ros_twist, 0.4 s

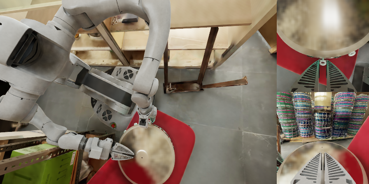R 413 -255 607, 92 20 -34, 21 -98 1, 7. L 411 -55 495, 14 -31 -94, -94 -34 -2, 23. Camera 491 5 1253, -30 10 -95, 87 45 -22

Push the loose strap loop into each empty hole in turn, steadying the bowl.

right_twist: {linear: {x: 0.000, y: 0.000, z: 0.000}, angular: {x: 0.00, y: 0.00, z: 0.00}}
right_gripper: {position: 0.009}
left_twist: {linear: {x: 0.003, y: -0.007, z: -0.002}, angular: {x: -0.02, y: 0.10, z: 0.00}}
left_gripper: {position: 0.012}
